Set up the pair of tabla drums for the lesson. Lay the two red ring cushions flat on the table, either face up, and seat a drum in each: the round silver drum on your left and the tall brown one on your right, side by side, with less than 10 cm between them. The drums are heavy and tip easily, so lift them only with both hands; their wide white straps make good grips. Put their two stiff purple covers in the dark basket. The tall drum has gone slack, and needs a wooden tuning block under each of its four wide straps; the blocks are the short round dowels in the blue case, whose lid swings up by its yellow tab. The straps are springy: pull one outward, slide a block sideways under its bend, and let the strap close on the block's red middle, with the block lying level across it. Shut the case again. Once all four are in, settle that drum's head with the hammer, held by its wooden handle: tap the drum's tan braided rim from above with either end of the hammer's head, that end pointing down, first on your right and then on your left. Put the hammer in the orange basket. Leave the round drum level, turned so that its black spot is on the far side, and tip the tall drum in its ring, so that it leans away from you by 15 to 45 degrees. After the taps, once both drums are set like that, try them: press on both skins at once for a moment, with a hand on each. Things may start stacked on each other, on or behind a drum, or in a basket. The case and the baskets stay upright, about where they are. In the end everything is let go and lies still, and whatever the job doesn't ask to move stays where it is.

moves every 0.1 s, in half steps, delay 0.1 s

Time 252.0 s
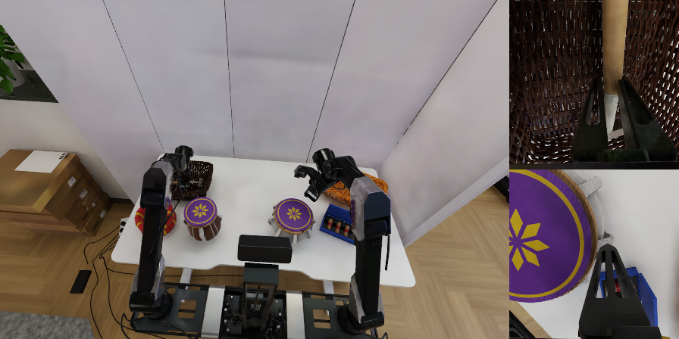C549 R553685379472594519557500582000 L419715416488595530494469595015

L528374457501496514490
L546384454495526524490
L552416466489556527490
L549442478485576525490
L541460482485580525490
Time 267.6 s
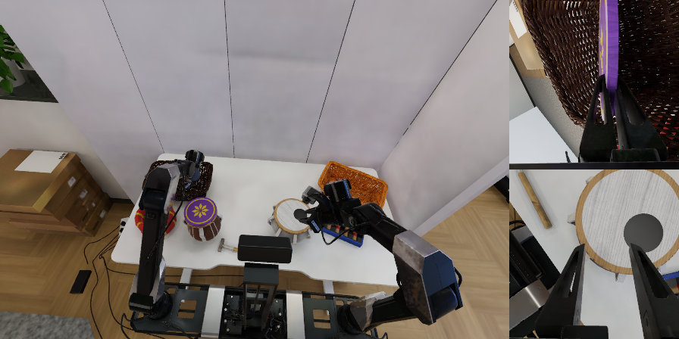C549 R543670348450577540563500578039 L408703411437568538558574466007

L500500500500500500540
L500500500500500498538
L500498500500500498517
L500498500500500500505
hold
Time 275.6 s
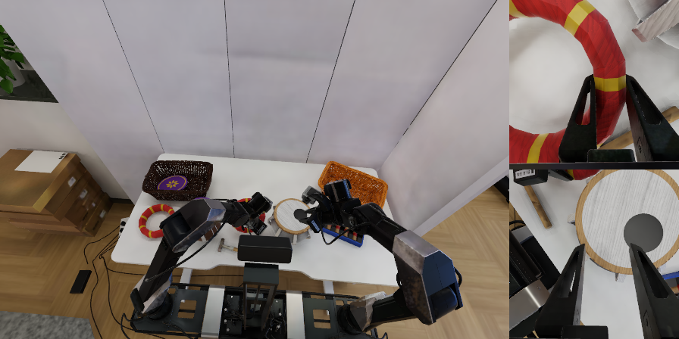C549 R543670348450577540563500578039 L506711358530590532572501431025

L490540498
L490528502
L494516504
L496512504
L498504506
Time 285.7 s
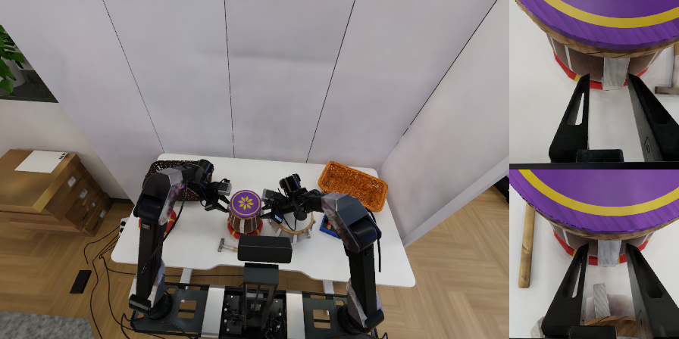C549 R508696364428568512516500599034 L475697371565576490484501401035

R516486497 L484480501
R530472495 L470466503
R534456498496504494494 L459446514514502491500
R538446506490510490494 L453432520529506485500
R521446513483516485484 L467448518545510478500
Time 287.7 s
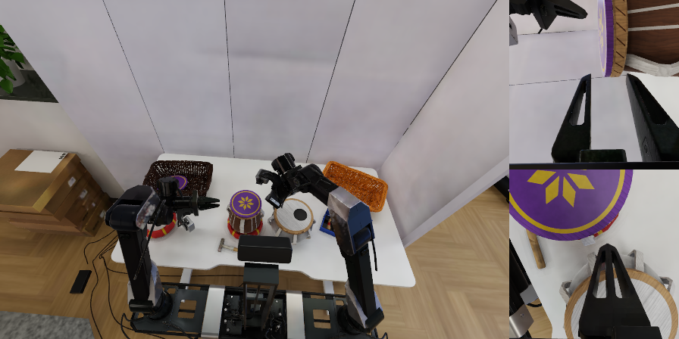C549 R512676369454586522542499591000 L467679365599509509491600503032

hold
hold
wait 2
R496514502498498500500 L508502500496500500500
R494528502494498500500 L516504501
R488534501494500498500 L526506503496500500500
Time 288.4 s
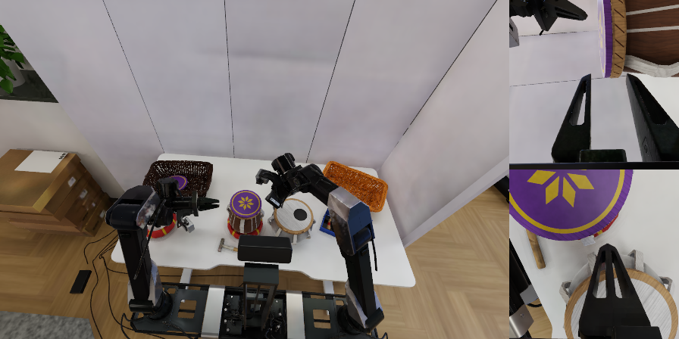C549 R512677369454586522542500591000 L467679365599508509491600503032

R482536499494500498500 L534508500
R472522497 L536508498496502500500
R468512495 L532508499
R464506496 L520506499
R464504496 L510504498
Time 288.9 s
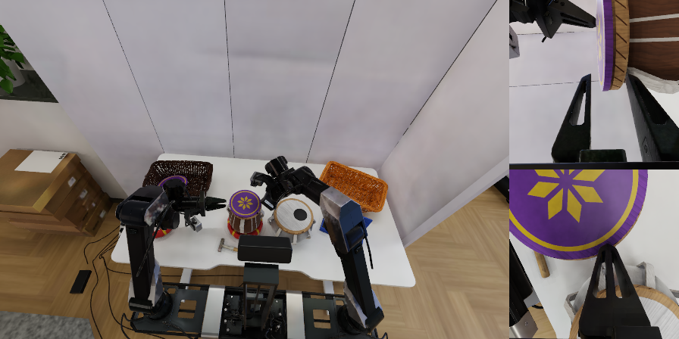C549 R507681368454586520543502590000 L474681366599509509491600500032

R466506496 L504500498
R470506497
R482508499 L504500498498500500469
R492508498 L504500498500500498469
R500508500 L502500498500502500484
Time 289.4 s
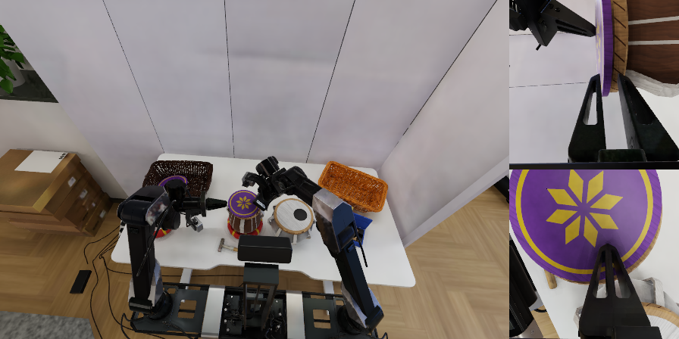C549 R500680368453586520542502591000 L474681366599508509492600500009

R500508500
R498506500 L500496502
R498506500 L500496502
R500508500
R500506498
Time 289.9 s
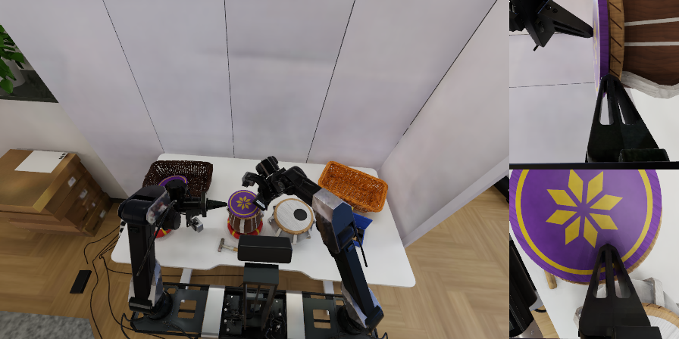C549 R500680368453586520542502591000 L475682366599509509491600498000

R500504500
R500504500
R500504500
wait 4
R508494500 L502496500500500500530
R518484501 L504494502500498500530
R534486502 L504494500502500500520
R546488506 L504498498
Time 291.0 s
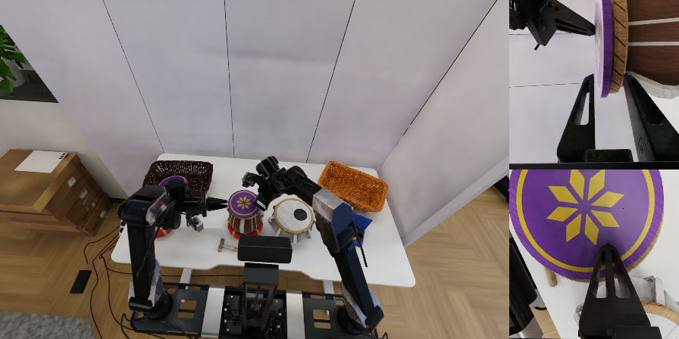C549 R501680367453587518541503591000 L475681366599509509491600498028

R546494506
R536498506
R520504501
R510506502
R504498500
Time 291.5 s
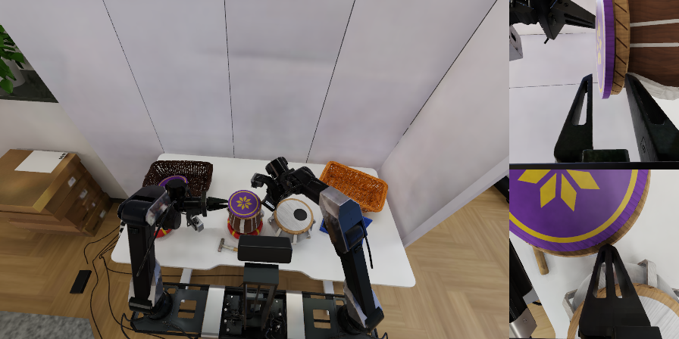C549 R508683368454587518542503591000 L475681366599509509491600498029

R504492500
R494492500
R484492499
R476492499
R470494499
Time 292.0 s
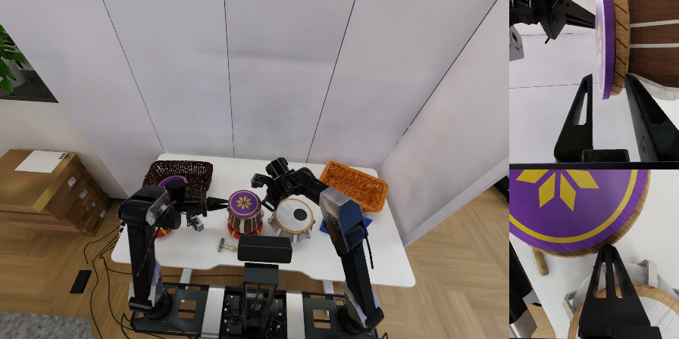C549 R508683368455587519543503590000 L475681366599509509491600498029

R462494498
R458496494
R458498492500494504500
R468496493
R484496497 L500500500500500500471
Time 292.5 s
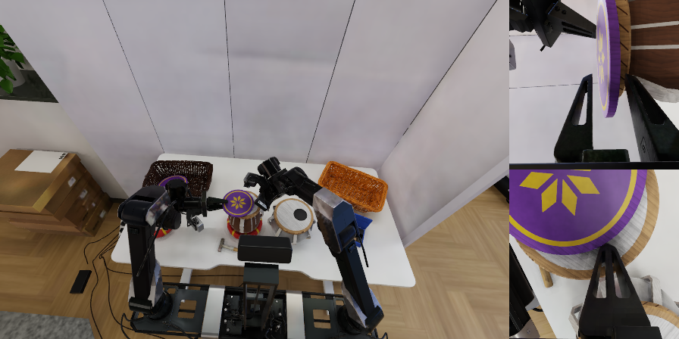C549 R502682369454587520542502591000 L475681366599509509491600498029

R492496496 L500500500500500498471
R498496496 L500500500500500500485
R498496496 L498504500498498500494
R498496496 L498502500498498500494
R498496496 L500502500498500500494
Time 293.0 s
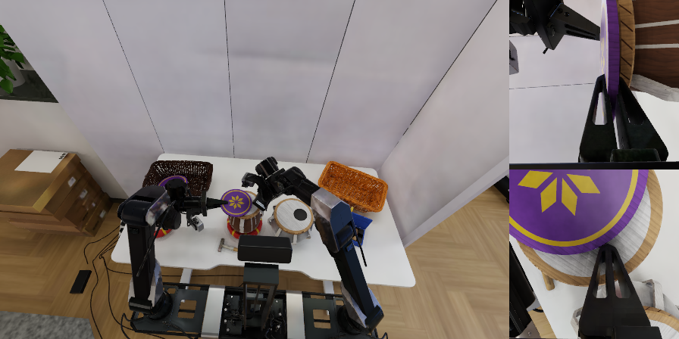C549 R500682369454587520542502591000 L475680366599508509492600500007

R498496496 L500500500
R498496496
R498496496
R498496498
R498498498
R498498498
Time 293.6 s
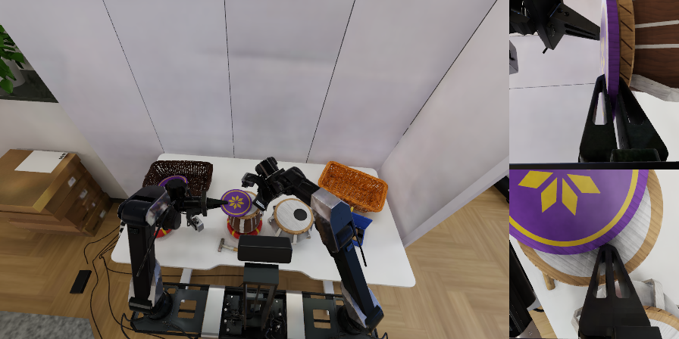C549 R500682368454587520542502591000 L475680366599508509492600500007

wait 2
R508480500
R518464501
R536450500500520494514 L484484499
R548440502502540490508 L470468497
R542460492504552490508 L458456500
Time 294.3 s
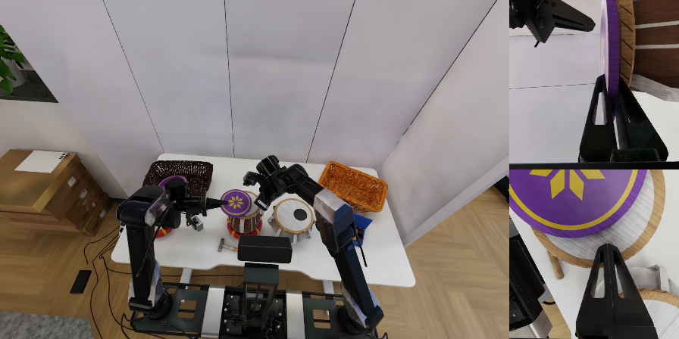C549 R504677366458589519549504587006 L474680365599509508491600497007

R529486483504560492500 L456446504
R525512469500560492508 L457446512498490504494
R525520467500560494506 L459452518490484506494
R522526465502560494509 L459458530482472511494
R520526463502558496506 L460466540475460517494
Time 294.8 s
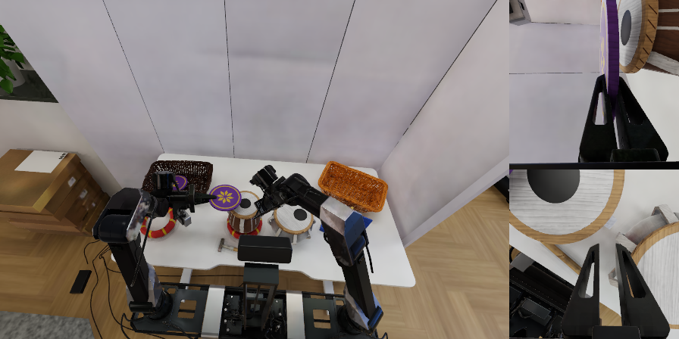C549 R510677360480591536588500548017 L464671367598514515488599488007

R518536461504558490510 L460472542473452519494
R520542463507558484507 L460476546475448517494
R514548461511552477511 L460482548479446517494
R514556465515550471508 L460488548483444519494
R513554471517550475506 L458492548487444521494
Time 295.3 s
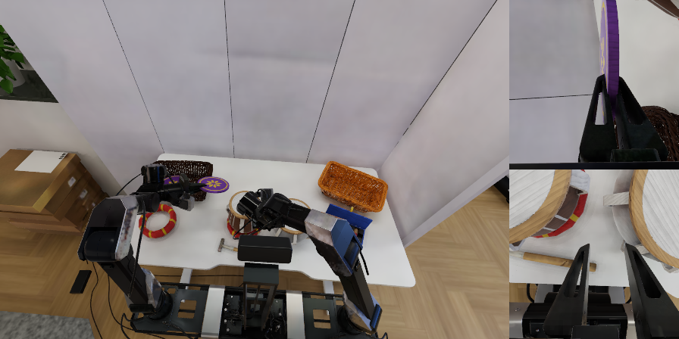C549 R515686349512588545599489495033 L453669379577539550485588454007

R509550476517550481500 L460494546491444520494
R511544481520550491500 L458498546491444522494
R511542485522552499500 L458502544491444524494
R513528487528548503500 L458506546489444523494
R514520489532544503500 L458512546487446519494
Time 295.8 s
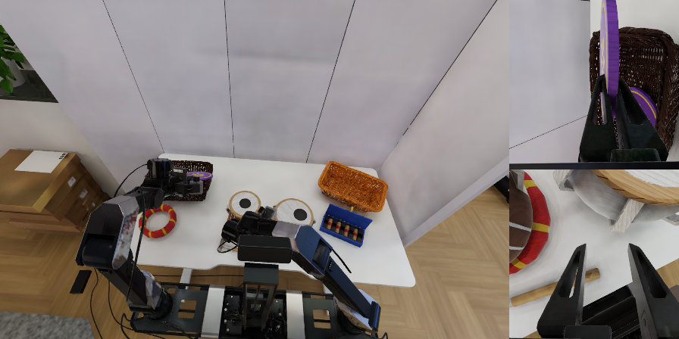C549 R518698342541579546584487447037 L440671390530559575498579438007

R512512493526532501500 L458520546483444513494
R510508498520520499500 L456522546482442509494
R504500504512510501500 L460520548484442507494
R502498506 L460520550486440505494
R504498508 L462520548490438504494
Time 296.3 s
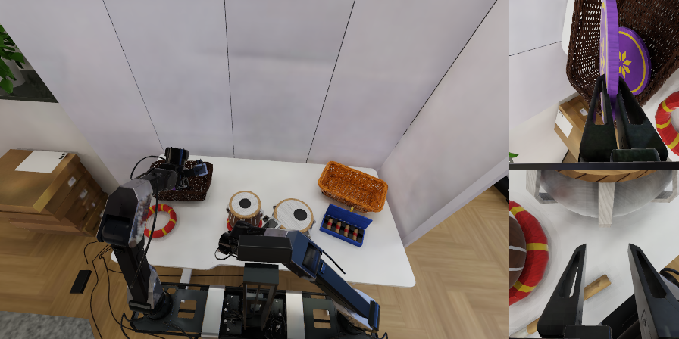C549 R519700339549572549571499430037 L426677400483573567528568433007

R504498510 L464520548494438506494
R504496510 L466522542498440508494
R502496510 L466524540502440510494
R502498506 L462536534507440514494
R502498504 L459548532511442518494
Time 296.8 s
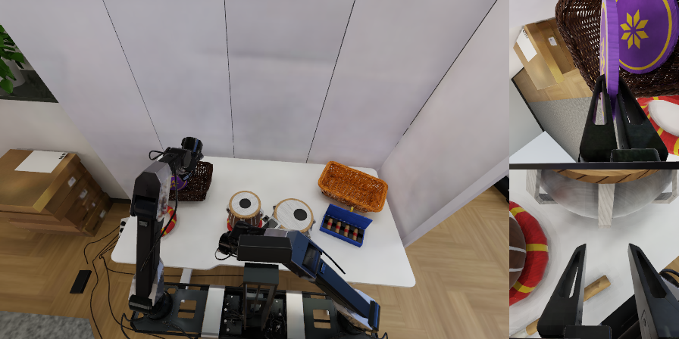C549 R519700339550571550571499430037 L415682408445572543557570457007

L465564526507464514494
L471570523504486508494
L473564515502494502494
L468558511
L474548509
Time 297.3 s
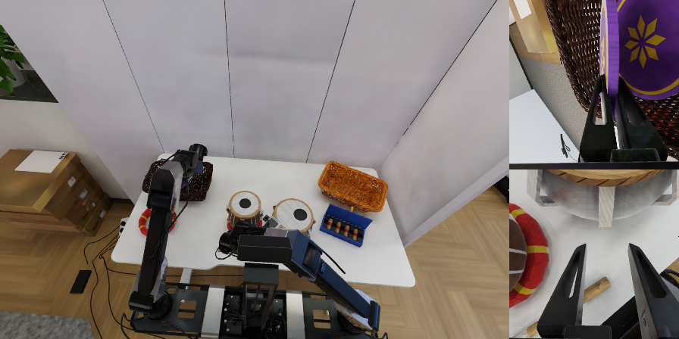C549 R519700340550571550571499430037 L408697413431565532559576473007

L482540505
L486530505
L488522507
L492512504
L494508500
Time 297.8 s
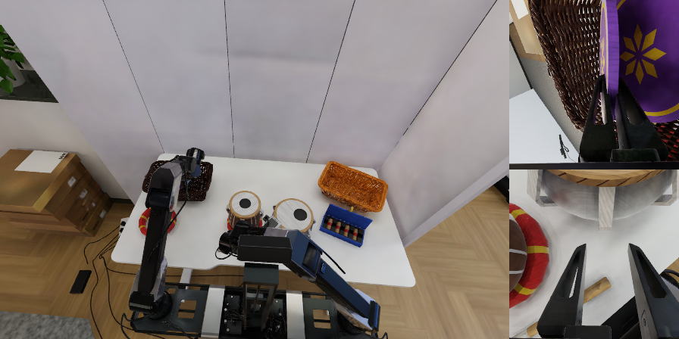C549 R519700340550571550571499430037 L405704414430564532559577474007

L496506500
L496506500
L496506500
L496506500
L496506500
L498504500
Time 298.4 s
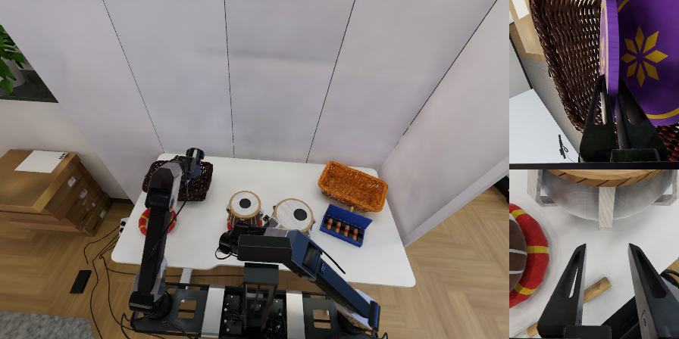C549 R519700340550571550571499430037 L404704415430564532559577475007

L500504500
L500504498
R508510510 L500504498500500500540
R517522519 L500504500500500500540
R527526525 L508488496500500502540
R527526523 L522470495504500502527
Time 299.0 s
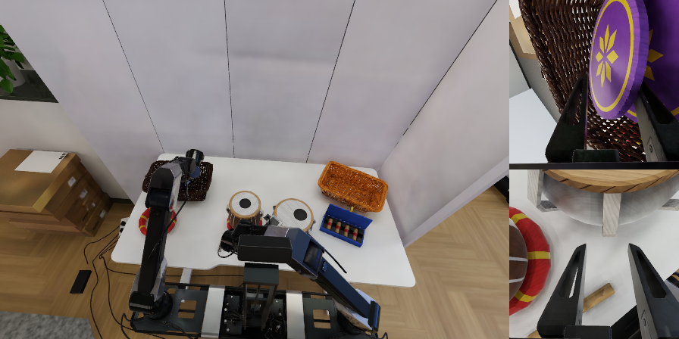C549 R521703342549571550571500430037 L404706414431565530560576473044

R521520517 L534458490504500500514
R517518511 L544446490504502500505
R508510504500500498462 L546422492506504500500
R504502500500502498462 L544408490506504498500
R510500492500488498477 L521422479505508476500
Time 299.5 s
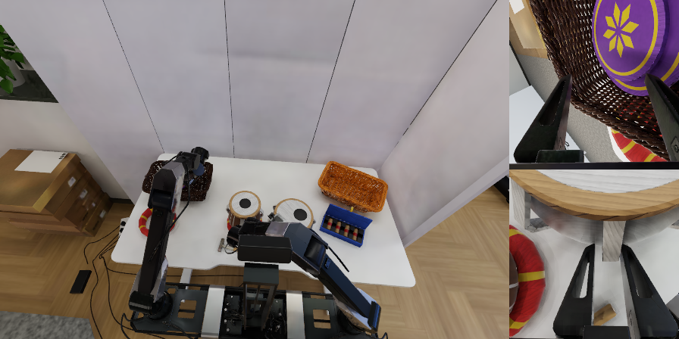C549 R524706346550571550571500430017 L410698410431566528560575472064

R517502485500474498488 L499442468506512456500
R525502479500462500488 L466468452506514454500
R531500477500456500488 L447490444504516458500
R537500474500454500490 L435520429500518458494
R541500474500454500490 L426534421498518458494
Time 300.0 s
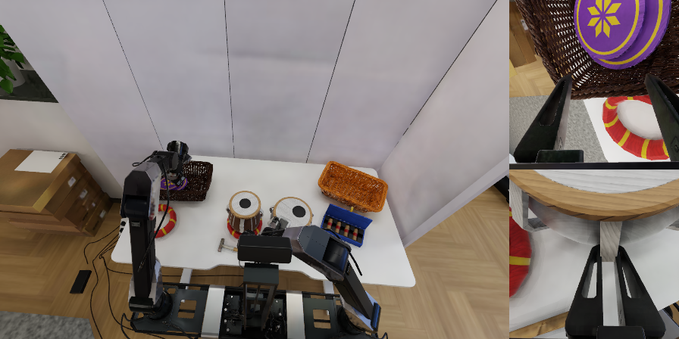C549 R529706344534571562588500452012 L408691401465586538578549462063

R545500478500456500490 L424544415500514452494
R545500482500456500490 L428548417501510444500
R549500488500456500490 L423550425508506446500
R550500492500456500490 L417556434510504448500
R552500494500456500490 L417554440516504457500
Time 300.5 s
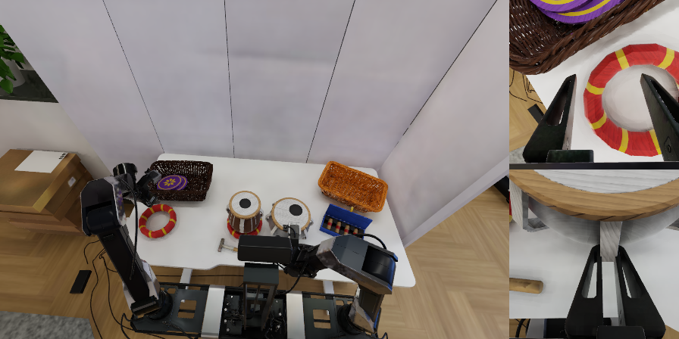C549 R537706340504571570600500495012 L392703383515590542585510448056

R552500498500454500490 L417558442521504467500
R552500504500454500490 L440536451523502479500
R550500508500456500490 L460516460521498485500
R549500512500458502490 L483502479512500493500
R549500516500458502490 L492500494
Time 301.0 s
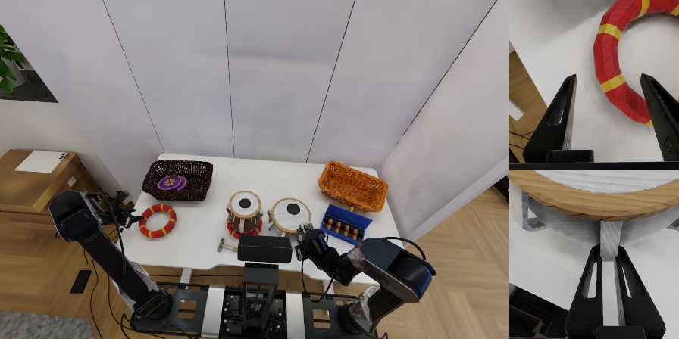C549 R547706341473571565592499539012 L379712371537574555583499445056

R545500522500456500490 L498498502
R545500526500458500490 L500496502
R542502532498460500490 L500496502
R540500536498460500490 L500496504
R536500540500460500490 L500498502
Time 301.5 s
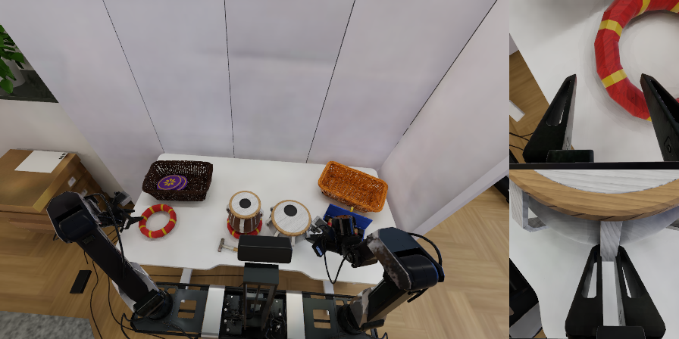C549 R555706345447571546565499576012 L378712371538574556583499445056

R534500542500458500490
R526500547498458500490
R526500551498460500490
R520500551500460500490
R516502549500460500490
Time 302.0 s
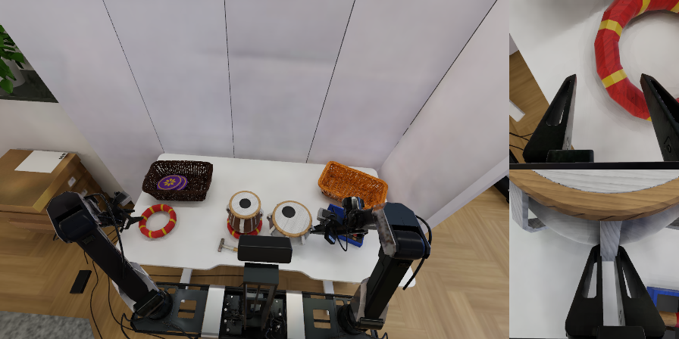C549 R560706352432571520528500596012 L378712371538574556583499445056

R510502544500466500490
R508502536500474500490
R503500524500488500490
R501502514
R500502508
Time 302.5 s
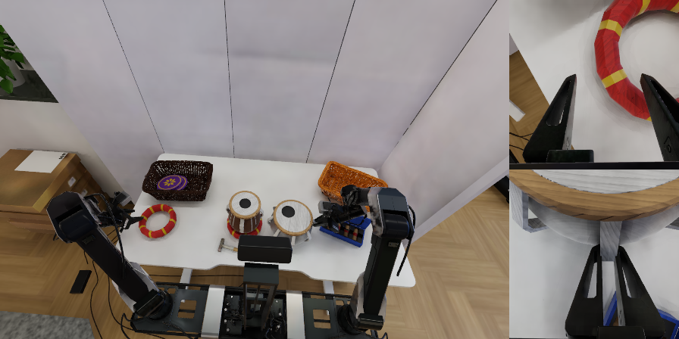C549 R562706359430571503505500600012 L378712371538574556583499445056

R500502508
R500502508
R500502508
R500502508
R500502506
R500500504
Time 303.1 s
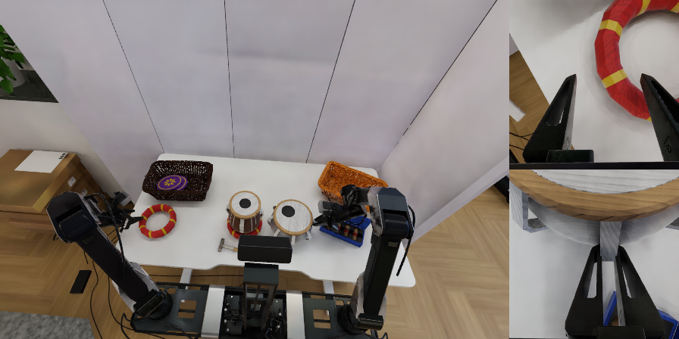C549 R562706359430571503505500600012 L378712371537574556583499445056

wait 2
L506510510
L511522518
L521534525
L527546527
L527542525
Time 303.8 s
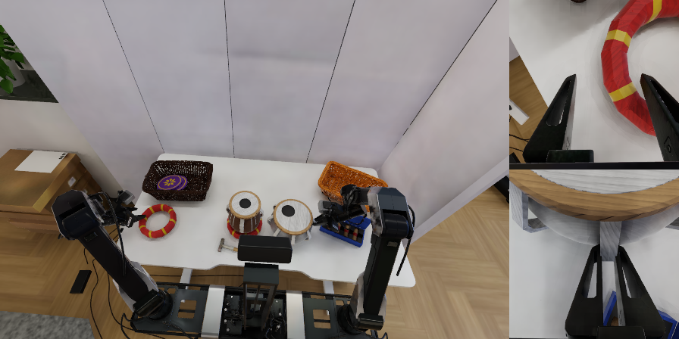C549 R562706360430571504505500600012 L379716375536573557584502445056

L523536519
L517526513
L512520509
L508512504498500498460
L506506500498500498460
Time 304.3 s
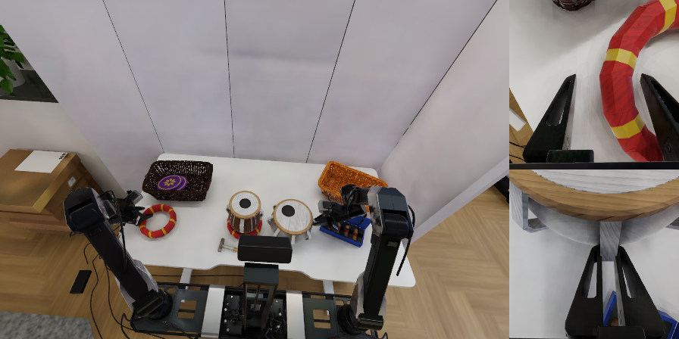C549 R562706360430571504505500600012 L383722379537573557583501444049

L504502498498500500460
L500502498498500500475
L500502498498500500475
L500502500500500500475
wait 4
L500482500
L500462498
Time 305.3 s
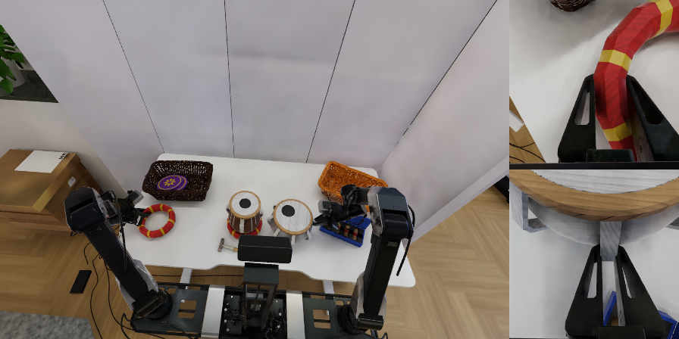C549 R562706360430571504505500600012 L383722379537573557583500445026

L524436495502500502490
L542410500510502504490
L584422498516508507490
L612450489514510507490
L631472482504510498490
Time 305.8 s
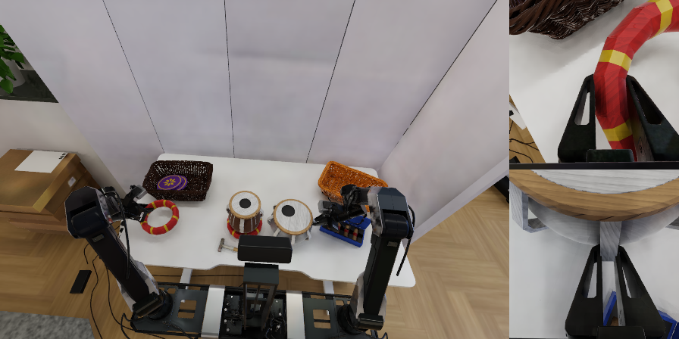C549 R562706360430571504505500600012 L393710378534574558583505444026

L633476484496504490490
L608502491498500494490
L586528494500500498490
L558548493
L540554496
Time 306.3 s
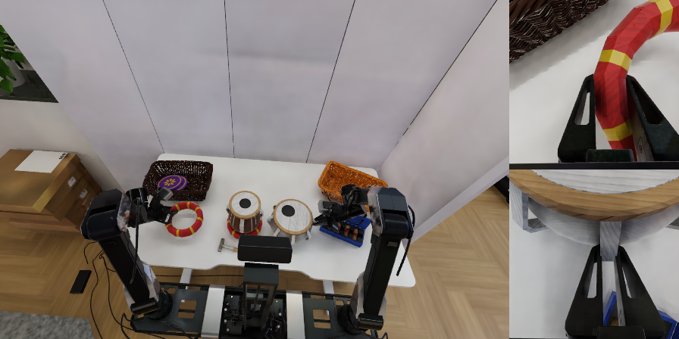C549 R562706360430571504505500600012 L417712375536574557584502445026

L522544499
L516530499
L512518501
L510514504
L508506502
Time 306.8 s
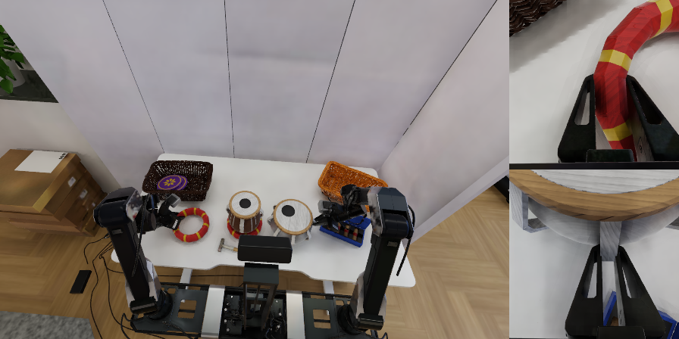C549 R562706360430571504505500600012 L421722375536575556583501445026

L506500502
L506498502
L506496502
L504496500
L504496500
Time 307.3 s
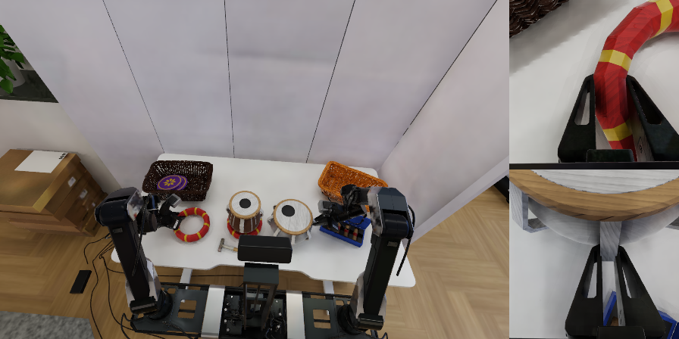C549 R562706360430571504505500600012 L422722375536574556583501445026

L504498500
hold
hold
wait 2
L500498502500500498523
L500498500500500498523
